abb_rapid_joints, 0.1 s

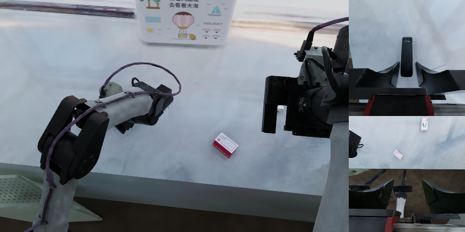R joints -12 86 111 -88 -5 -11, 274 -277 320, 46 0 -89, 1 -100 0, 87. L joints -28 131 92 -65 -59 -105, 399 164 35, 29 81 -51, 94 -34 -2, 48. Camera 35 -72 770, 47 5 -88, 11 -99 0
T_ROB_R: MoveAbsJ [-11.9,85.6,110.6,-87.8,-5.4,-10.9], vmax, fine, tool0;
T_ROB_R: g_MoveTo 87.0;
T_ROB_L: MoveAbsJ [-27.6,131.1,92.0,-64.7,-58.7,-104.8], vmax, fine, tool0;
T_ROB_L: g_MoveTo 48.3;

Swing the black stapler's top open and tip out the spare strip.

T_ROB_L: g_MoveTo 19.6;
